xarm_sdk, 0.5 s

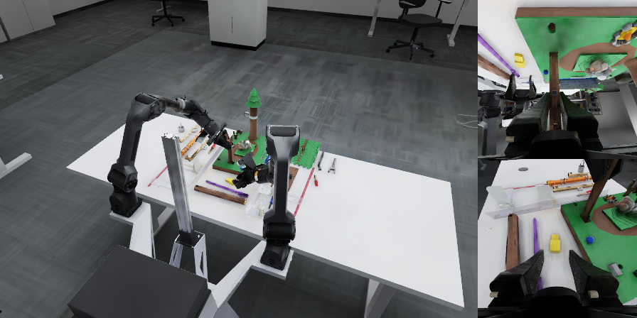R 286 -43 46, 21 73 -64, 96 -27 1, 45. L 391 50 121, 0 -76 -65, 100 0 0, 18. Camera -614 -423 926, 72 31 -62, 38 -92 -1
right.set_servo_cartesian([285.6, -43.0, 45.8, 179.4, -49.8, 74.7])
right.set_gripper_position(387)
left.set_servo_cartesian([390.7, 50.2, 120.6, 179.8, 49.3, 90.0])
left.set_gripper_position(149)

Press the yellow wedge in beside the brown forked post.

right.set_servo_cartesian([289.9, -19.8, 28.2, 178.7, -50.1, 75.2])
right.set_gripper_position(389)
left.set_servo_cartesian([391.0, 50.2, 120.7, 179.8, 49.4, 90.0])
left.set_gripper_position(0)
